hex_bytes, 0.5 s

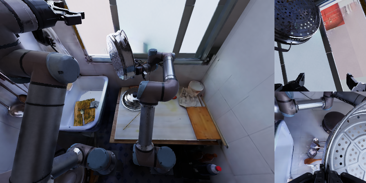R -113 551 635, -87 -14 -48, 12 -99 6, 6. L -255 109 513, 35 14 93, -89 -27 37, 88. Camera 945, -1 77 63, 100 1 0

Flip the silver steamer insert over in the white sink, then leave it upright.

8008008007FD7FC805FFD7FC7F28067F77FA802000
